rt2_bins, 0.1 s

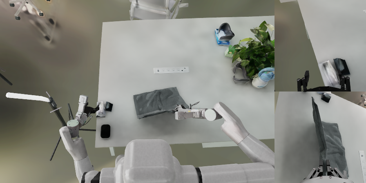R 370 -196 204, 33 62 -71, 90 2 44, 9. L 465 333 122, 78 -22 -59, -27 -96 -1, 70. Camera 3 47 1225, 45 -2 -89, -4 -100 0

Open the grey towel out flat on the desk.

0 117 127 116 128 130 128 255 128 128 128 128 128 128 0
